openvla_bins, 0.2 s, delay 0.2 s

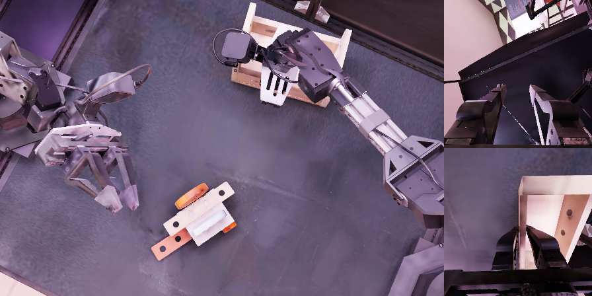R 96 -136 1195, -15 15 98, 25 -95 19, 12. L -128 70 781, 66 68 -31, 42 1 91, 33. Camera 1212, 0 -18 -98

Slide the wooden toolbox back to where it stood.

127 127 130 128 128 128 0 128 128 128 128 128 128 151
